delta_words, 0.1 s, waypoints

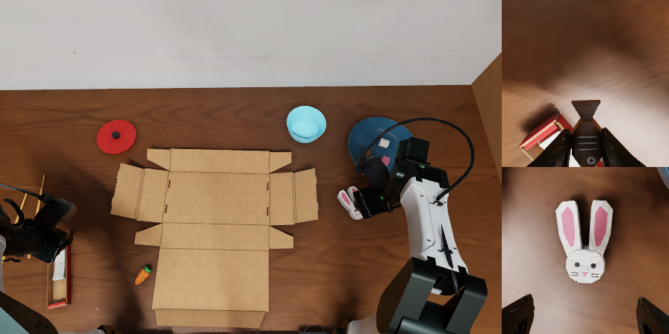R 308 794 259, -6 99 16, 94 0 34, 66. L -446 811 165, 16 96 22, 91 -5 -41, 20. Camera 896, 1 91 41, 100 -1 0

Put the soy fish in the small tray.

R left 1 down 1 tipaway 0 open 1 L left 16 up 18 near 67 ccw 23 tipleft 2 close 20
